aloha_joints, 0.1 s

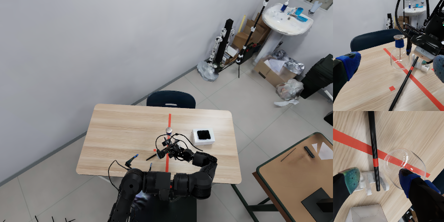R joints 44 25 -79 95 1 44 -52, 282 6 115, 36 24 -90, 74 51 43, 49. L joints 57 -19 -8 107 3 -18 -52, 160 143 233, 88 -46 10, -45 -89 -12, 95. Camera -112 8 1318, 50 1 -87, 6 -100 2
[0.986, -0.338, -0.145, 1.862, 0.045, -0.314, -0.901, 1.00, 0.765, 0.433, -1.375, 1.664, 0.020, 0.772, -0.902, 0.52]

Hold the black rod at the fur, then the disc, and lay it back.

[0.986, -0.338, -0.145, 1.862, 0.045, -0.314, -0.901, 1.00, 0.784, 0.438, -1.385, 1.704, 0.048, 0.776, -0.938, 0.52]
